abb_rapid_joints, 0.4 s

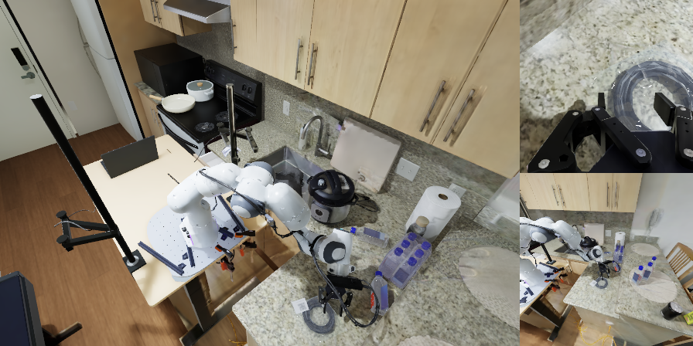R joints 16 51 13 -94 -72 127 -51, 191 -660 200, -52 -42 -74, -65 76 3, 62. Camera -324 -783 1353, 50 56 -66, 74 -67 0
MoveAbsJ [16.0,50.6,12.9,-94.5,-72.0,126.9,-50.9], vmax, fine, tool0;
g_MoveTo 62.0;

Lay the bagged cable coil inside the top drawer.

MoveAbsJ [16.6,54.8,11.6,-90.9,-73.9,128.1,-48.5], vmax, fine, tool0;
g_MoveTo 61.7;
